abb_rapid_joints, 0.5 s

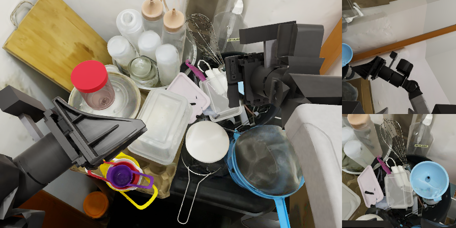R joints 12 112 106 -39 -12 -11, 493 -66 248, 64 35 -68, 48 -88 0, 74. L joints 9 47 34 26 45 -82, 273 93 396, 80 -58 17, -30 -14 94, 34. Camera 125 -6 729, 48 15 -86, 28 -96 -1
T_ROB_R: MoveAbsJ [11.9,111.7,105.8,-38.5,-11.9,-11.3], vmax, fine, tool0;
T_ROB_R: g_MoveTo 74.0;
T_ROB_L: MoveAbsJ [9.2,46.7,34.0,26.0,44.7,-82.5], vmax, fine, tool0;
T_ROB_L: g_MoveTo 34.0;

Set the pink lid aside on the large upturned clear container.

T_ROB_R: MoveAbsJ [7.4,119.7,106.7,-31.7,-33.0,-4.9], vmax, fine, tool0;
T_ROB_R: g_MoveTo 60.4;
T_ROB_L: g_MoveTo 33.8;
